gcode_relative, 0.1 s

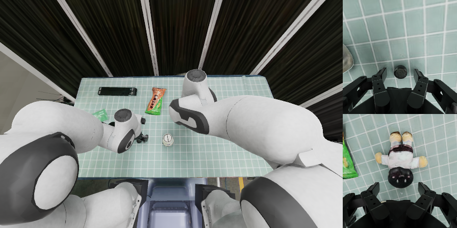R 471 -56 132, 0 0 -100, -20 -98 0, 85. L 307 221 23, -10 1 -100, -9 -100 0, 60. Camera 142 10 876, 38 3 -93, 7 -100 0

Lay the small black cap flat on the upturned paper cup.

T2 G91 G1 X1.9 Y0.7 Z0.6 A0.0 B0.0 C0.1 S59.6
